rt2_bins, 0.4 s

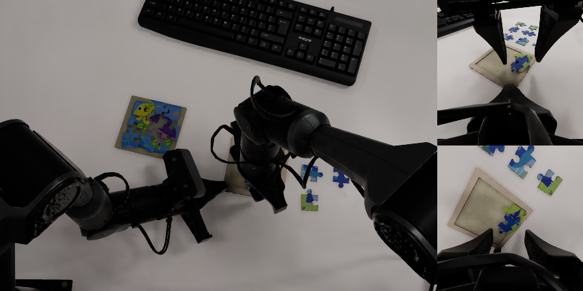R 226 -57 40, -11 -1 -99, -90 -43 10, 51. L 219 4 15, 35 -77 -53, -91 -42 0, 0. Camera 7 -9 852, 33 2 -94, 3 -100 -1

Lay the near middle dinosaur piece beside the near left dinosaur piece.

0 128 128 128 128 128 128 124 128 128 128 128 128 128 255
